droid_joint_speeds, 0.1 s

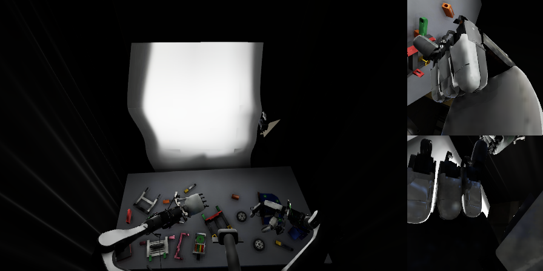R joints -86 -56 82 -13 85 22, 325 -221 162, -46 88 -8, -88 -46 8, 69, tips 28 123 76, 31 29 84, 25 75 10, 40 75 -2, 55 74 -18. L joints 38 -56 57 36 -31 63, 428 93 127, -10 -31 -95, 40 -89 25, 28, tips 35 -101 69, 35 -46 71, 16 -73 11, 30 -72 -4, 44 -72 -18. Camera -56 55 1193, 70 -2 -71, -4 -100 -2

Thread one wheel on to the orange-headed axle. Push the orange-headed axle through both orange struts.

[0.12, 0.14, -0.20, -0.05, -0.11, -0.62, 0.21, 0.000, 0.000, 0.000, 0.000, 0.000, 0.000, 0.000, 0.000, 0.000, 0.000, 0.000, 0.000, 0.000, 0.000, 0.000, 0.09, 0.12, -0.02, -0.90, 0.06, 0.52, 0.63, 0.000, 0.000, 0.000, 0.000, 0.000, 0.000, 0.000, 0.000, 0.000, 0.000, 0.000, 0.000, 0.000, 0.000, 0.000]
